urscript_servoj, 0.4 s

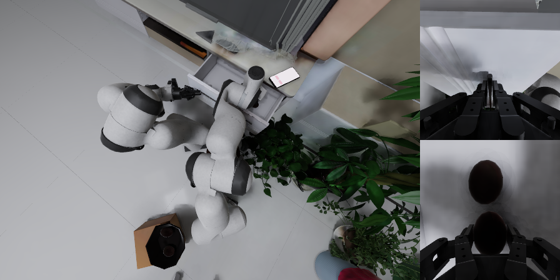R joints -48 34 -39 -93 21 133 53, 423 362 50, 21 15 -97, -78 -57 -26, 45. L joints -35 26 -107 -162 -42 90 8, 127 475 101, 96 -26 -3, 3 2 100, 8. Camera 33 -1 825, 9 22 -97, 94 -33 1
servoj([-0.8353, 0.5894, -0.6772, -1.6269, 0.3641, 2.3284, 0.9266]) # right
rq_move(121) # right
servoj([-0.6152, 0.4521, -1.8742, -2.8228, -0.7398, 1.5795, 0.1370]) # left
rq_move(232) # left

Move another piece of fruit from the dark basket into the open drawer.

servoj([-0.8360, 0.5901, -0.6772, -1.6233, 0.3642, 2.3284, 0.9266]) # right
rq_move(117) # right
servoj([-0.6204, 0.4481, -1.8683, -2.8251, -0.7282, 1.5692, 0.1430]) # left
rq_move(255) # left
